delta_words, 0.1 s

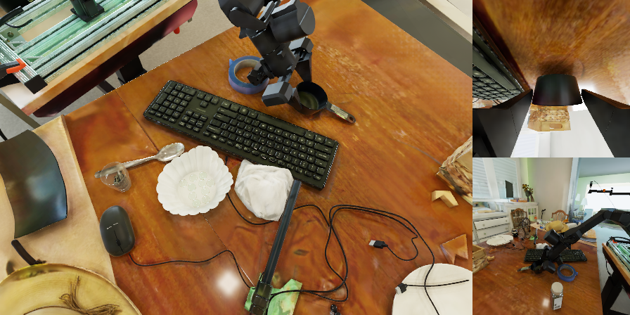R 152 577 457, 57 78 -27, 40 2 91, 72. Camera 621, -1 89 45, 100 1 0

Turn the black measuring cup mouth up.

R left 6 down 11 away 3 tipaway 2 tipleft 4 close 3
